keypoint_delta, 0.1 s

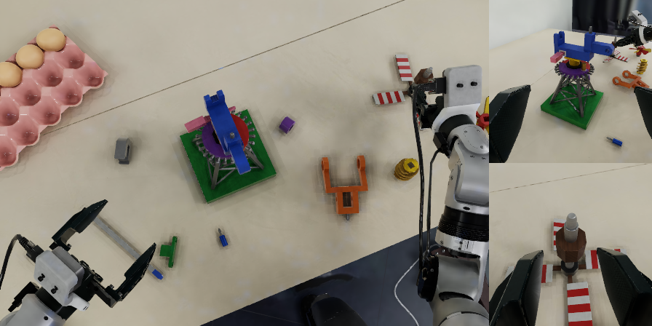R 299 758 349, -12 49 86, 99 1 13, 41. L -150 635 99, 64 6 76, 77 0 -64, 81. Camera 829, 0 96 28, 100 0 0

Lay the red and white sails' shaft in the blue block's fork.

R499507507497504499506503500 L500500500504500497497500503
